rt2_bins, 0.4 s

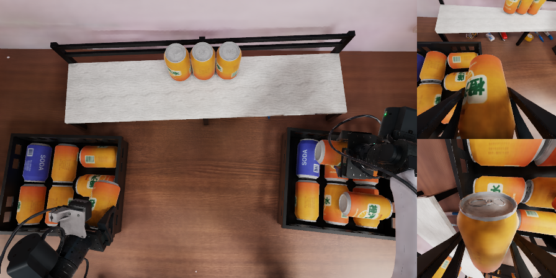R 400 -334 141, 19 11 -98, -98 8 -18, 66. L 254 271 164, 73 -18 -66, -13 -98 13, 66. Camera 297 -4 849, 19 2 -98, 1 -100 -1

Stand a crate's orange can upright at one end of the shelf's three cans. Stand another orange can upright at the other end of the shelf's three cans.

0 128 128 128 128 128 128 186 127 97 132 137 188 121 188
